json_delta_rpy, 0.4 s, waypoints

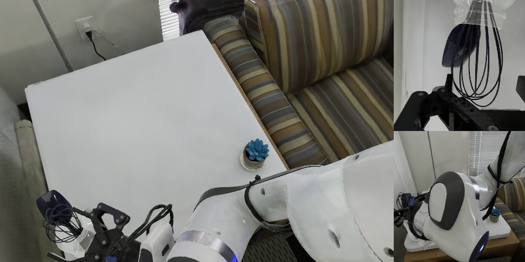R 704 450 236, 98 16 -14, -18 98 -9, 80. Camera 428 435 875, 26 -40 -88, -84 -54 0

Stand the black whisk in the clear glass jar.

{"arm": {"position": {"x": -52.1, "y": -16.8, "z": 65.6}, "rotation": {"roll": -0.4, "pitch": 0.6, "yaw": -0.5}}}
